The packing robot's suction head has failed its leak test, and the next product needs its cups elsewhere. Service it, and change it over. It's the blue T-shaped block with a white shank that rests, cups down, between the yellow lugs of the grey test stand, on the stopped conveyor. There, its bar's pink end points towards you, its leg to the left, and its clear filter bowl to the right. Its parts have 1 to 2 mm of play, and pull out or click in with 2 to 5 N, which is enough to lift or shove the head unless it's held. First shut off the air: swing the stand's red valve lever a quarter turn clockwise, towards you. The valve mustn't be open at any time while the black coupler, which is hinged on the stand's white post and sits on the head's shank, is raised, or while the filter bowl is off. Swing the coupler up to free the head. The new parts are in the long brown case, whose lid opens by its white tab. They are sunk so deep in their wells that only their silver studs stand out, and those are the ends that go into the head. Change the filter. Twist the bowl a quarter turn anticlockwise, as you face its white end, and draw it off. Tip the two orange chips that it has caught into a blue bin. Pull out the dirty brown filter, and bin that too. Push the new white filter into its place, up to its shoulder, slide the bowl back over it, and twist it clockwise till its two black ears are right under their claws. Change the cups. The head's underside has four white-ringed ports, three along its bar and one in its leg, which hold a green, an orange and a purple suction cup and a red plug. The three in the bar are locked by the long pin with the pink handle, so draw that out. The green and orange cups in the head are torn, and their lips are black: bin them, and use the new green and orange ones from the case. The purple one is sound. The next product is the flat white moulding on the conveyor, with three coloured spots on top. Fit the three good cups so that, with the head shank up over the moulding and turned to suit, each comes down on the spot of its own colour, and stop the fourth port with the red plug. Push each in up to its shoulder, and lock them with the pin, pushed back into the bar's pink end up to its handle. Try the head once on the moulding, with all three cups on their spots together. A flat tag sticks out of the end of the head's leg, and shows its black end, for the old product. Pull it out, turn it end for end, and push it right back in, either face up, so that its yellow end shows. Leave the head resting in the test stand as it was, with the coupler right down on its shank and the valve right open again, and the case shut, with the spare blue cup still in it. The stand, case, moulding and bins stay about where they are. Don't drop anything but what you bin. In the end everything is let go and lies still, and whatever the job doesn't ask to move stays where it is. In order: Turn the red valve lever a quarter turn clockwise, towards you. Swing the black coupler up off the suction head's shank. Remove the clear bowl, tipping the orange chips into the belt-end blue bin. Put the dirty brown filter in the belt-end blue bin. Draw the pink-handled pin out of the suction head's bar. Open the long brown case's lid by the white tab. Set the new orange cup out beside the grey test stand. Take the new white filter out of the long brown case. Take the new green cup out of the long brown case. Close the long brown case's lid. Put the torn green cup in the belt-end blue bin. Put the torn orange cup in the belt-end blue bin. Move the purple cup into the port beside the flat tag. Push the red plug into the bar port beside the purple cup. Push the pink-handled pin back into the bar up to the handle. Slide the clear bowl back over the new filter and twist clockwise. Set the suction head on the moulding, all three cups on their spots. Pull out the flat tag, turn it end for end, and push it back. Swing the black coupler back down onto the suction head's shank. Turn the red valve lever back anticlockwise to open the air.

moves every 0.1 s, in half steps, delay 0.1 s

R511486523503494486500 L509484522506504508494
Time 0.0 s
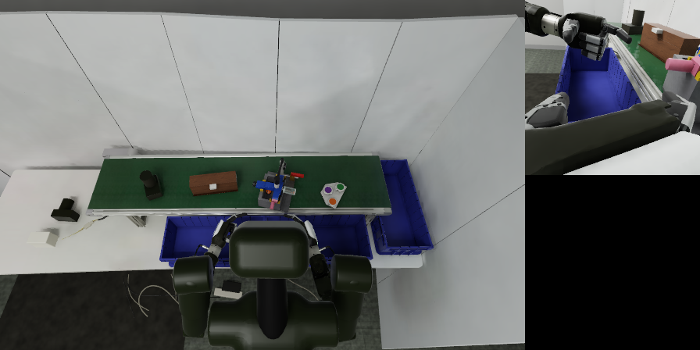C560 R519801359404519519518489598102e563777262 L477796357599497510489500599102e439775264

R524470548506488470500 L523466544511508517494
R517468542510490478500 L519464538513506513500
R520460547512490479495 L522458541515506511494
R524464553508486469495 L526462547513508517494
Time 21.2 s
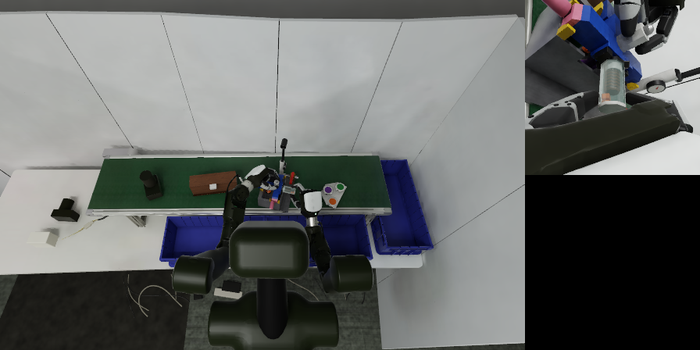C560 R530793401435536567514419557028e560781300 L512786405582554480524500597022e461773322

R518498496
R537498491
R549498487
R553496486e562492492
R556498483e571490490
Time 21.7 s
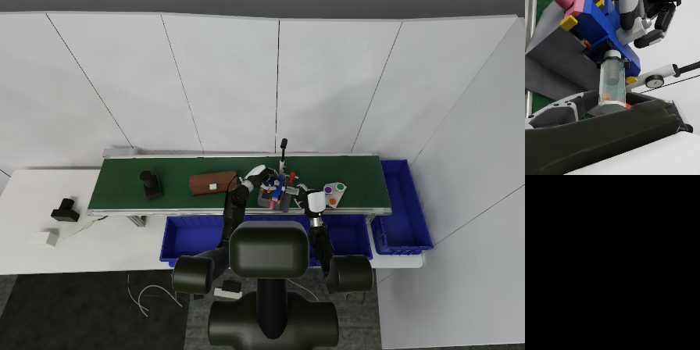C560 R535793400434535566514419557028e565781299 L512786405582554480524500597022e461773322

R551502479501498492490
R540504457500496487490
R534504438501498485490
R528508423498498480490e562482435
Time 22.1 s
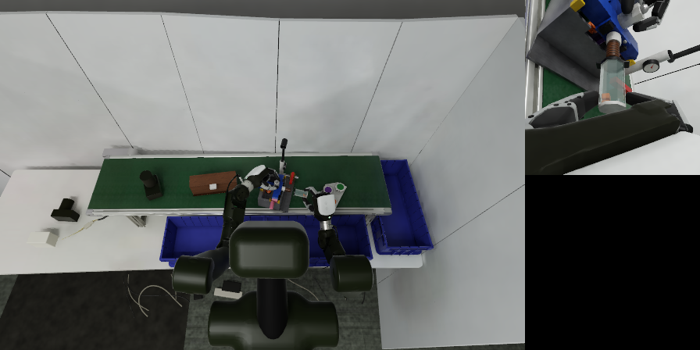C560 R544792395435537566510418556028e576779295 L512786405582554480524500597022e461773322

R523510419497496478490e567478434
R518506424500494481490
R519504426499496483490
R519506426498496480490
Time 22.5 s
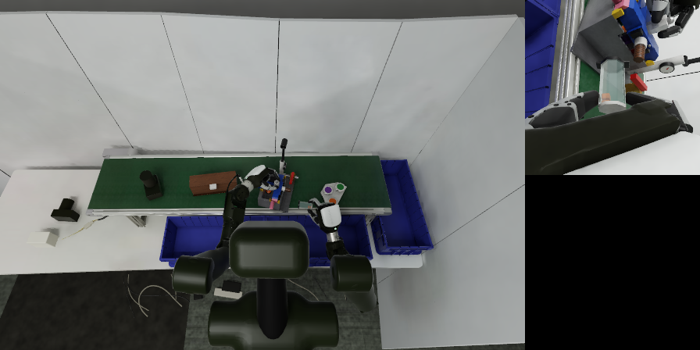C560 R548793381439546564498418557028e586776283 L512786405582554480524500597022e461773322

R518506428498496480490
R513506456499498489490
R510504463499500489490e529480476
R510502463500498487490e529478476
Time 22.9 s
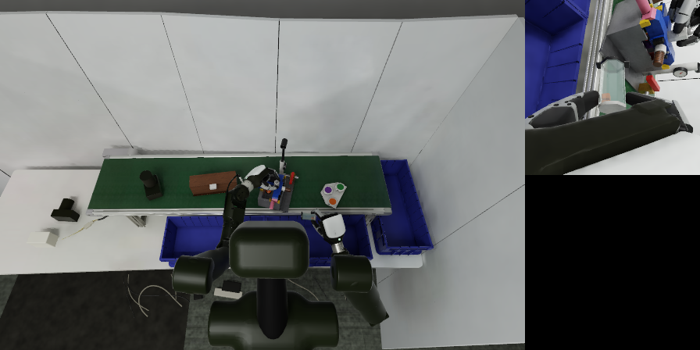C560 R550795370443553563488419558028e591772273 L512786405582554480524500597022e461773322

R509498461500496487490
R508502469499498489490
R508502475499496478490
R506504481500494468490
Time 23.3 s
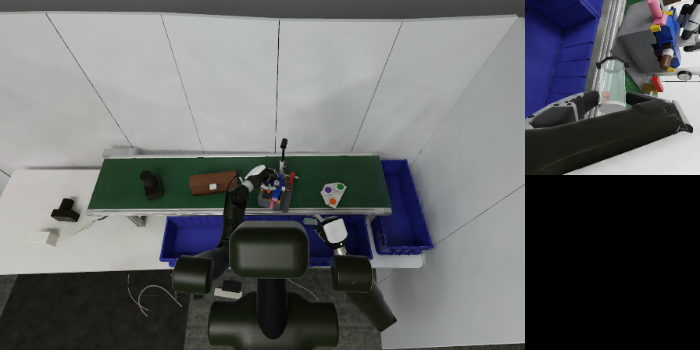C560 R551795364447558562479420557028e595769270 L512786405582554480524500597022e461773322

R506500487500496477490
R504498493499496478490
R502500494500494470490
R503498497501494466490
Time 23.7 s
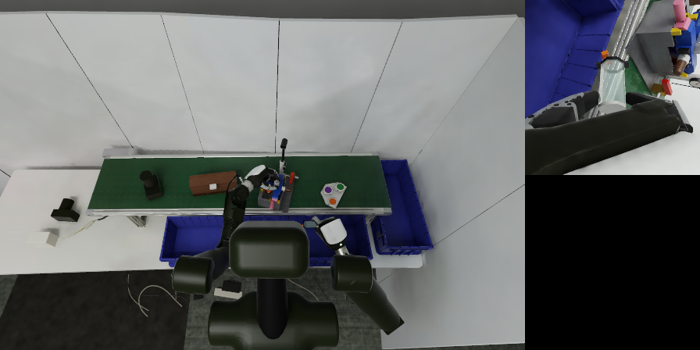C560 R551796362456568559462426556028e599766268 L512786405582554480524500597022e461773322

R503498497501494466490
R503498497500492468490
R501498496498492468490
R503498497499492466490
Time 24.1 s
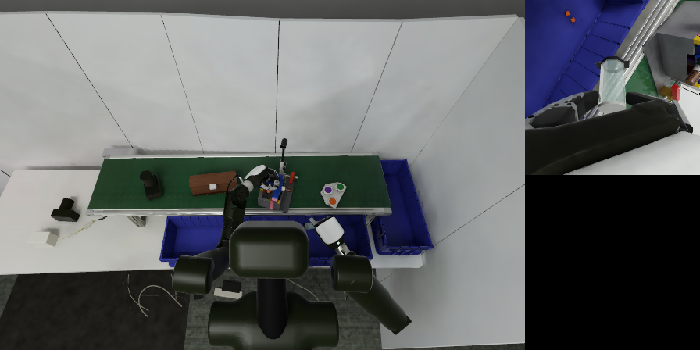C560 R551797361471577557443438554028e604763268 L512786405582554480524500597022e461773322

R501494498501492466490
R501494498503494467490
R501494498502494469490
R500496500500492468490
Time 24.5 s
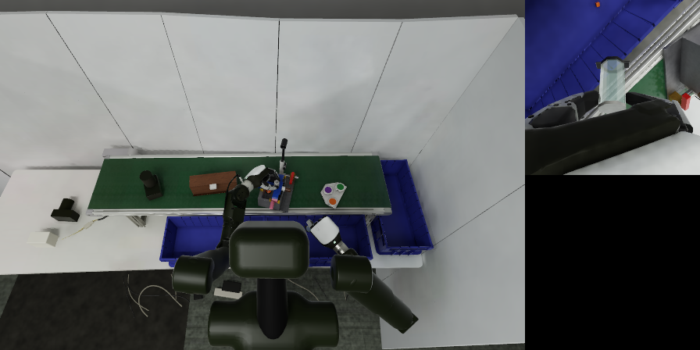C560 R551798360488583555427455551028e608760269 L512786405582554480524500597022e461773322

R500496500501492466490
R498494499501492466490
R496494499500492468490
R496494499500490468490
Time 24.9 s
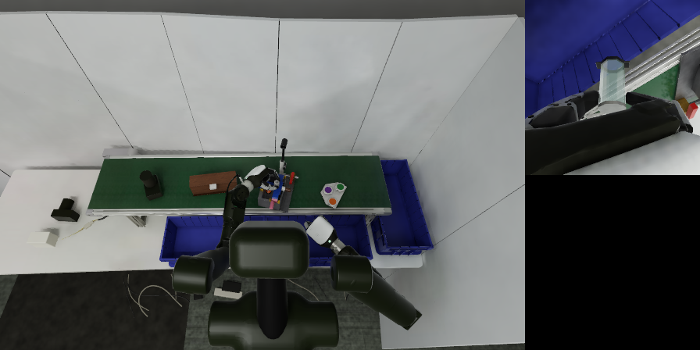C560 R551798360505584554416474548028e611759272 L512786405582554480524500597022e461773322

R496496499500490468490
R496496499500492468490e505502523
R496496499500492468490
R496492501502494482490
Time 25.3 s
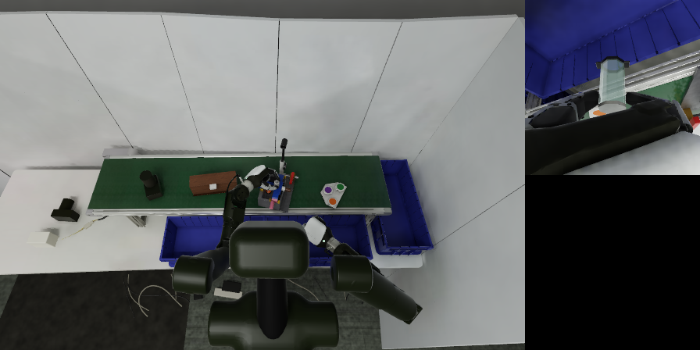C560 R551799359522581554410496543028e612758276 L512786405582554480524500597022e461773322

R495492502502498494490
R501496503
hold
hold
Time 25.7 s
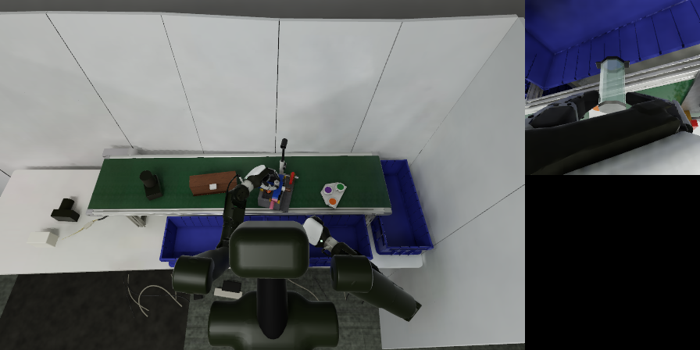C560 R551799359525580554409500542028e612759278 L512786405582554480524500597022e461773322

hold
R502498532
R505498561
R508498568
R511496573e513492574
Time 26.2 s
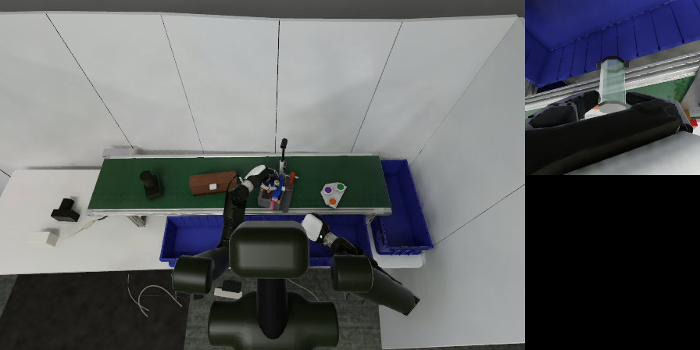C560 R551799365525580554409501541028e612759284 L512786405582554480524500597022e461773322

R506498576e513488580
R508496570
R509496573
R506498576
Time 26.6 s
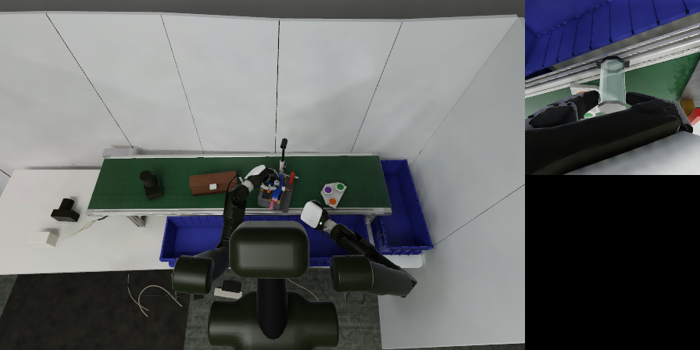C560 R552799378526580555409501541028e613759297 L512786405582554480524500597022e461773322

R506498570e501486564
R504496569e501482566
R502496575
R508496570
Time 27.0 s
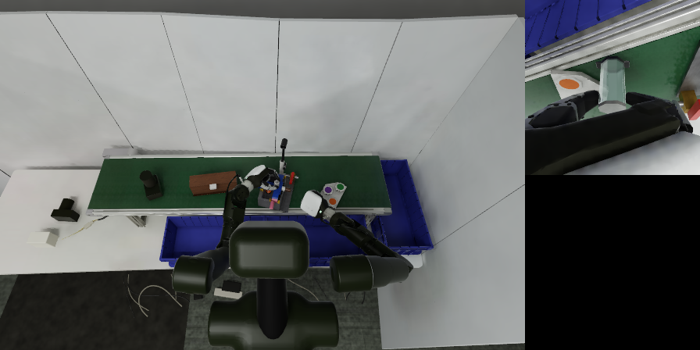C560 R553799391525580555409501541028e612757308 L512786405582554480524500597022e461773322

R506496570
R503498573
R502498568e489478562
R503498571e491474564
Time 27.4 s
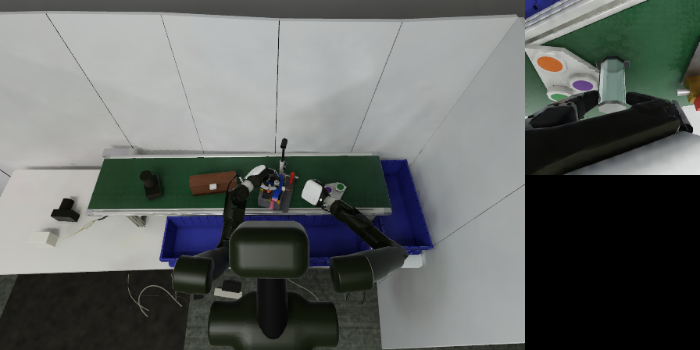C560 R555800404526580555409502541028e610755318 L512786405582554480524500597022e461773322

R504496569
R507496566
R502496543
R497502533
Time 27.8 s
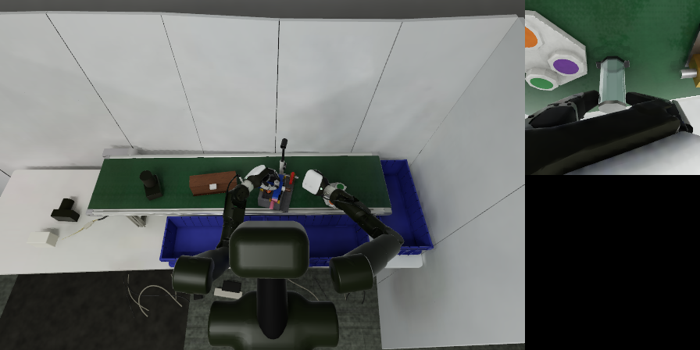C560 R557799416527579555409502541028e607752328 L512786405582554480524500597022e461773322

R499508529e490486530
R499510527e490486530
R500504523
R500508513
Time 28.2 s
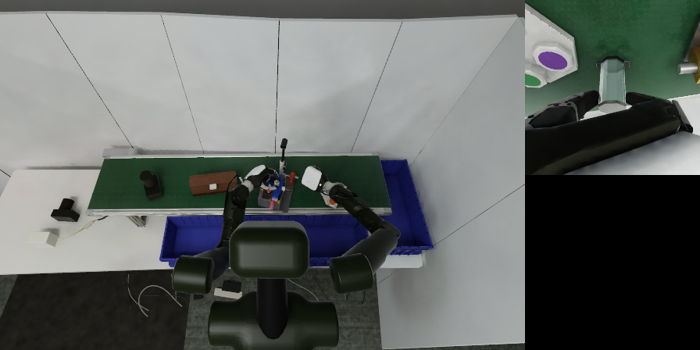C560 R557801421527579555409502541028e605750333 L512786405582554480524500597022e461773322

R496512505
R497516501
R497516501
R499518502
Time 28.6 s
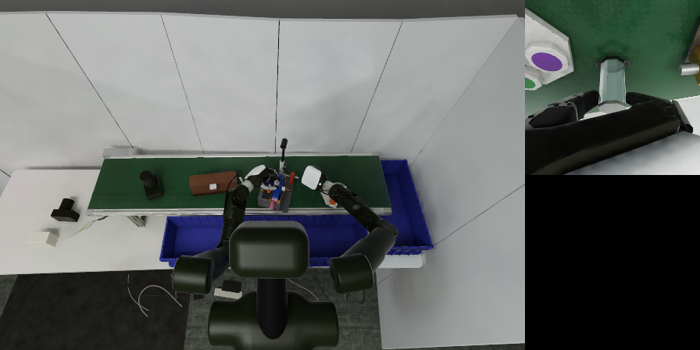C560 R556803422526580555409502541028e604751334 L512786405582554480524500597022e461773322

R498514499
R500508500501500503531e501496504
R500502500501500503531e502494505
R501502498500498500518
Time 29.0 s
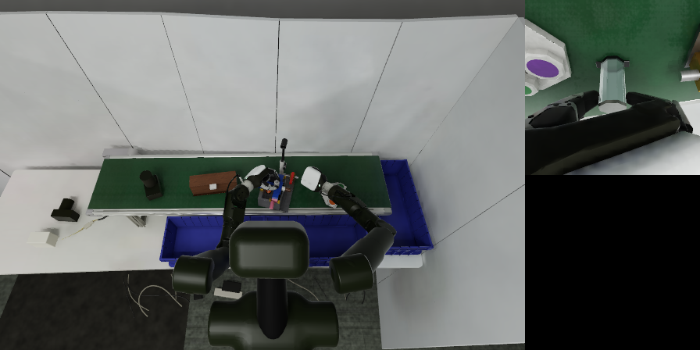C560 R556805422525579555409501541036e603751335 L512786405582554480524500597022e461773322

R500498500499500502506
hold
hold
hold
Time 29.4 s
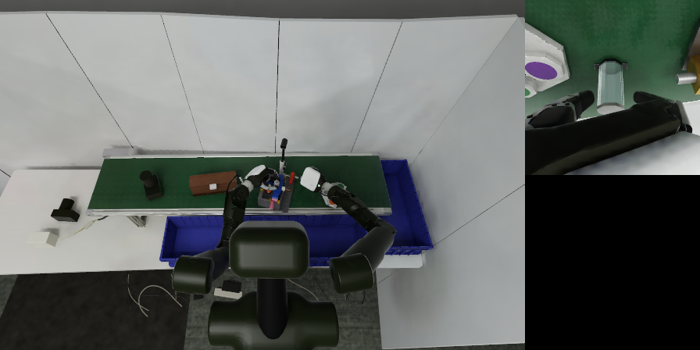C560 R555805422525580555408501540045e603751335 L512786405582554480524500597022e461773322

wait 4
R500482500
R499462502
R499450502
R499446502
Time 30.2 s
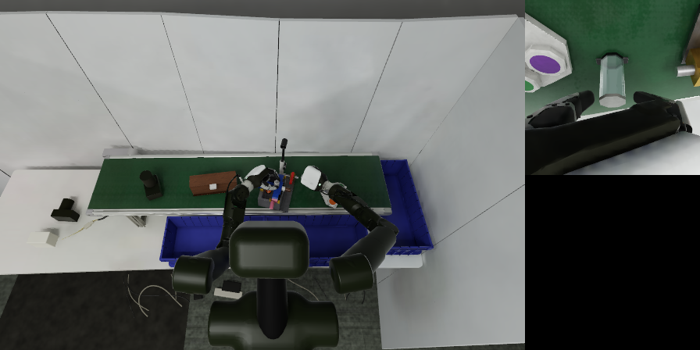C560 R555801422525580555409500541045e605749335 L512786405582554480524500597022e461773322

R492460493499504515500
R482474483499508529500
R478482478497510535500
R479490474496510537500
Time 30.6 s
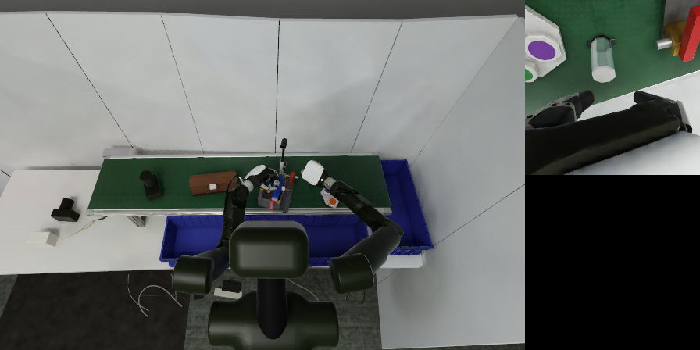C560 R554793422518582554410491543045e607748334 L512786405582554480524500597022e461773322

R477490473496510537500
R479488476495512539500
R475490475495510539496
R475492475495510539500
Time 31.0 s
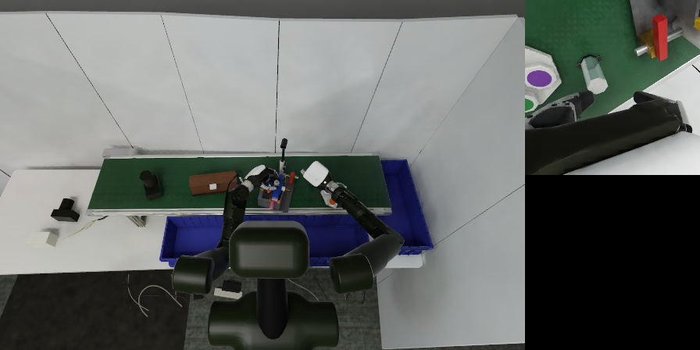C560 R550789417498586550421468552045e607753327 L512786405582554480524500597022e461773322

R475492475495512539500
R475494475496512537500
R473496474497510539500
R475498475497510539500
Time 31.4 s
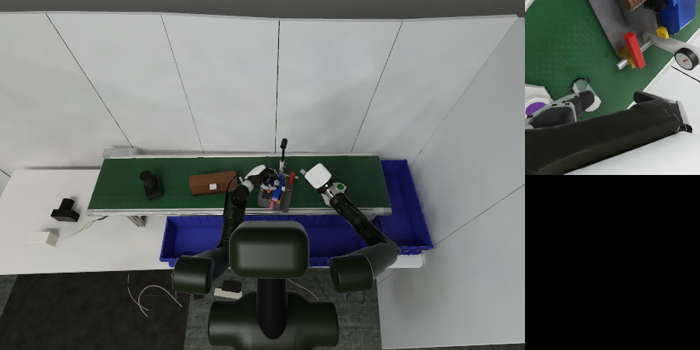C560 R546787413479584549436450558045e605759320 L512786405582554480524500597022e461773322

R477502473495512539500
R476504473493512538500
R473506474495510539500
R475506475495510539500
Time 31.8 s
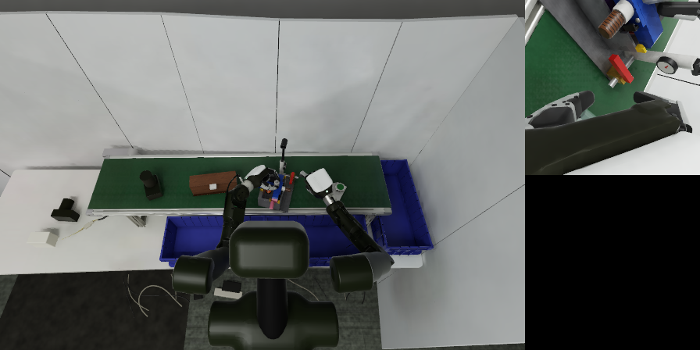C560 R542786409460577549456437564045e600765313 L512786405582554480524500597022e461773322

R477510475495512539500
R477514475493512538500
R475516475493512538500
R475516475495512539500
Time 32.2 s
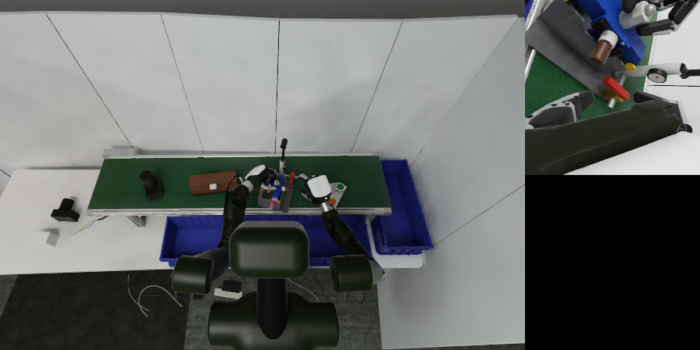C560 R538786405446567551477430568045e593771308 L512786405582554480524500597022e461773322

R475516475495512539495
R475518475493510538495
R475516475493510538500
R475514475495510539500
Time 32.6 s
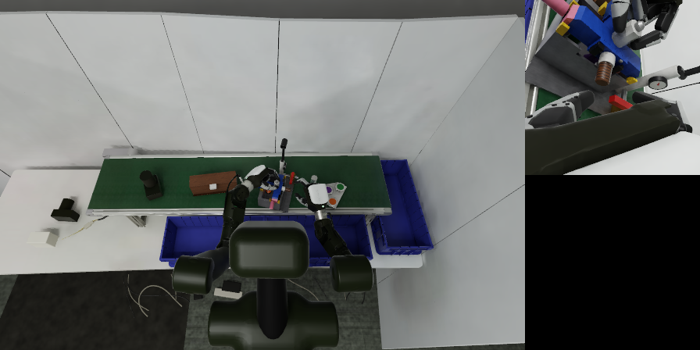C560 R534788401433551554504430571043e583777301 L512786405582554480524500597022e461773322

R472516490496506524500
R473518506497502508500
R478514514
R484504509
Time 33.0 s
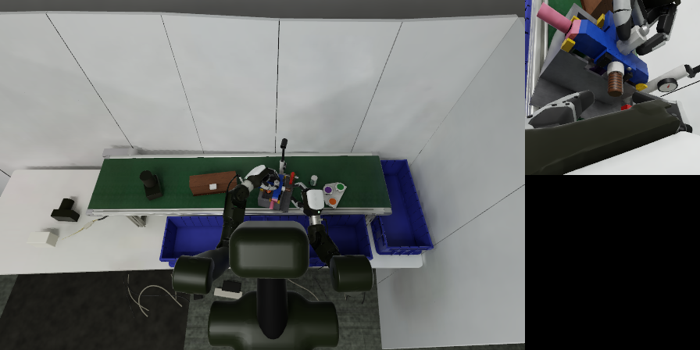C560 R531792399430543556517433573043e576779298 L512786405582554480524500597022e461773322

R485502507
R485504507
R482504509
R480504508
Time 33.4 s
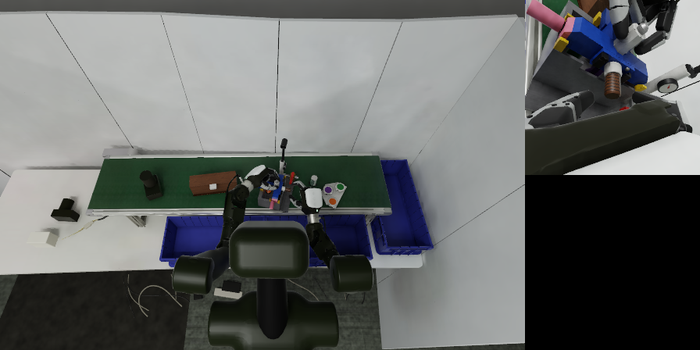C560 R529793401430543557518433572043e574780301 L512786405582554480524500597022e461773322

R481504506
R484504505
R487500502
R490498499
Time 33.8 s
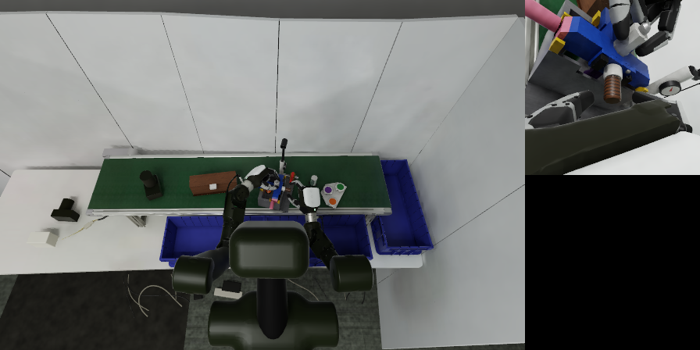C560 R527794403430543557518433572043e572780303 L512786405582554480524500597022e461773322

R492498497502498501461
R492498497502498501461
R492500497501498498489
R492498499501498498488
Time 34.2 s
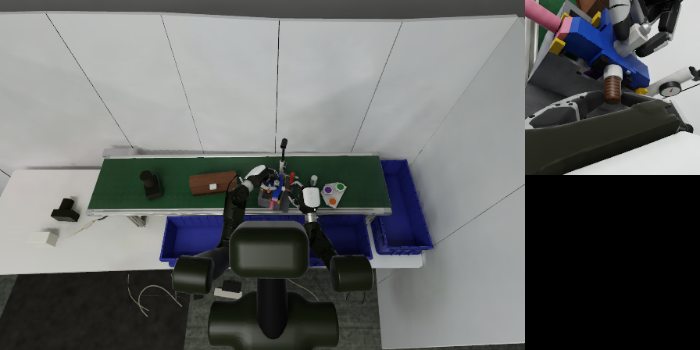C560 R527794403430543557518433572018e572780303 L512786405582554480524500597022e461773322

R494500500500500500488
R494500498
R494500498
R496500499
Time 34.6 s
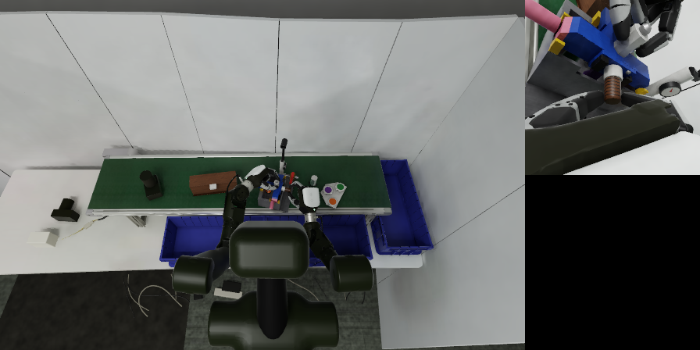C560 R527794403430543557518433572018e572780303 L512786405582554480524500597022e461773322

R496500499
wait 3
R510500495
R523500493
R532498492
R539496492
R543496491
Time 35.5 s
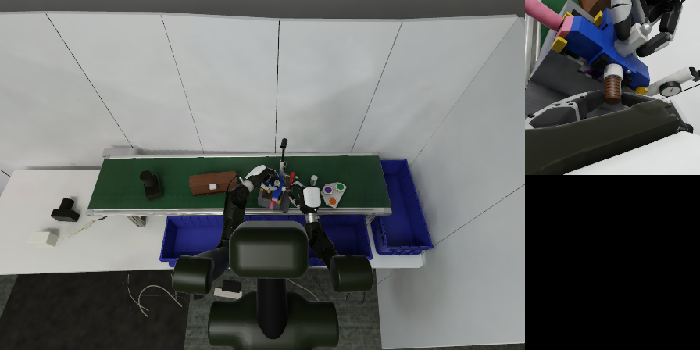C560 R528794402429543556517433572018e573780302 L512786405582554479525500597022e461773322

R547496491
R546500465506498496490
R541504440510496489490
R538512431510494484490
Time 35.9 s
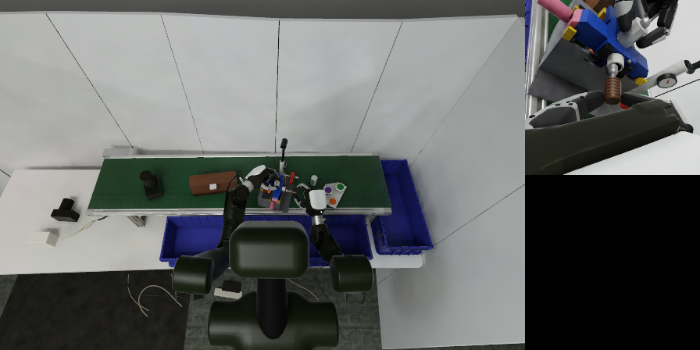C560 R534793398429542556514430570018e578779298 L512786405582554479524500597022e461773322

R538516431508496482490
R541514429510496482490
R538512431510496484490
R538512431508496484490
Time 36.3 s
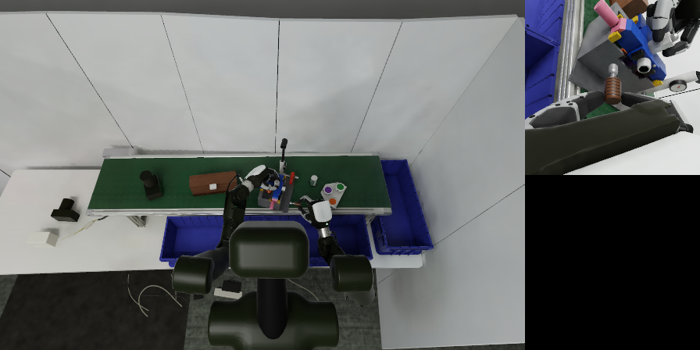C560 R538795384431546555502424565018e586777289 L512786405582554480524500597022e461773322

R538510431510496482490e548476459
R538510437510496484490e544476464
R531510460504498489490
R527506469505500491490
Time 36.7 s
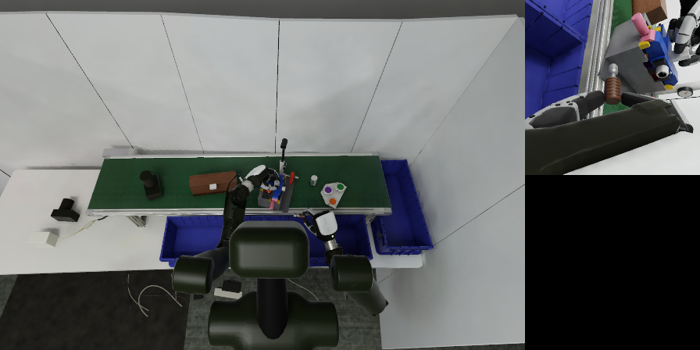C560 R542797371433550555491421560018e592773281 L512786405582554480524500597022e461773322

R524502468507500492490
R525504470505500491490
R525506475503500492490
R523502482504500495490
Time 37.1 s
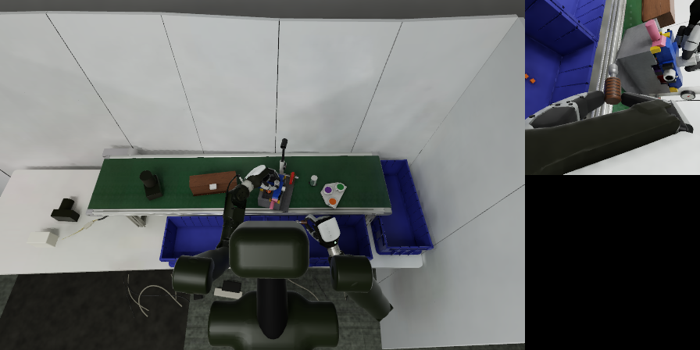C560 R543798365434551555486419557018e594772278 L512786405582554480524500597022e461773322

R522500486504502495490
R519502487502502494490
R519502487502502494490
R519500487504502495490
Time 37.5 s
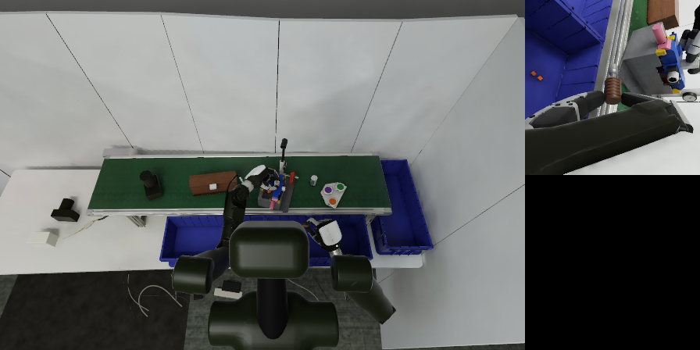C560 R545799361435552555483419556018e596770276 L512786405582554480524500597022e461773322

R520498490504502495490
R518500496503502497530
R516498501503502497530
R514498503501502498516
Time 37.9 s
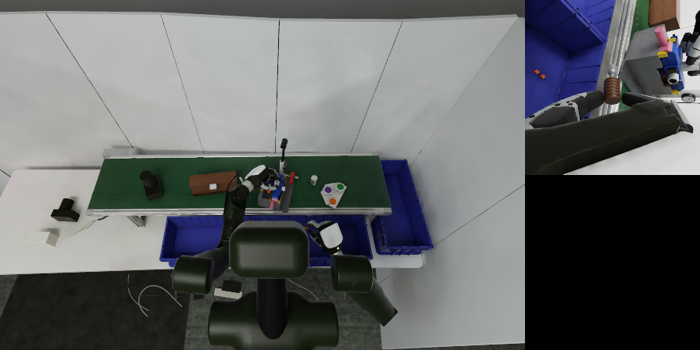C560 R545798359435552556481418555020e597770275 L512786405582554480524500597022e461773322

R513500505501502498506
R515500505
R515500505
R511500504
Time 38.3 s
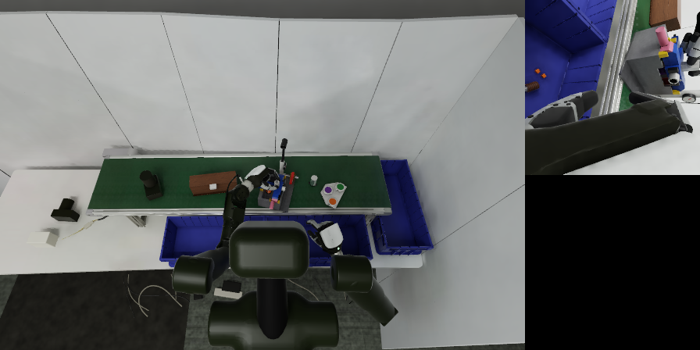C560 R546799359435552556481418554035e597770275 L512786405582554480524500597022e461773322

R508498503
R504498501
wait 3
R476494515508496490500
R450488528513492479500
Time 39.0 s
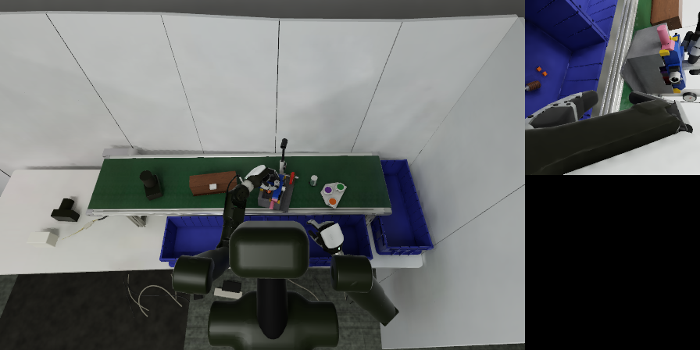C560 R546799359437553556479418554035e597769275 L512786405582554480524500597022e461773322

R450486528512492483500
R444482529511490485500
R437484531514488477500
R447484526512490483500
